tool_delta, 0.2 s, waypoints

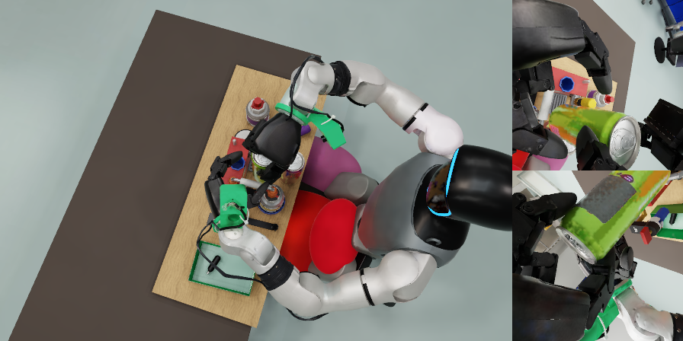R 14 794 235, -49 87 3, -6 0 -100, 56, tips 0 52 135, -3 118 128, -42 41 60. L -12 803 215, 72 26 64, 67 0 -74, 70, tips -3 -43 133, -6 -125 128, -42 -41 59. Camera 1110, 0 97 26, 100 0 0

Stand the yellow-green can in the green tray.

R500500499499500499456t500500500 L503501526500500500506t500499500i500501500
